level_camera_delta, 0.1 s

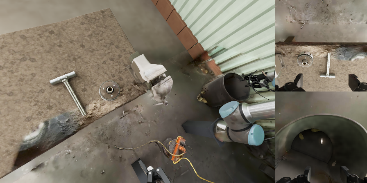R 1139 730 279, 0 100 0, -68 0 74, 60. L 54 322 -141, -26 89 39, -85 -1 -53, 88. Camera 1128, 25 95 20, 97 -26 0

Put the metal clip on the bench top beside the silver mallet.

R498498499501500500501
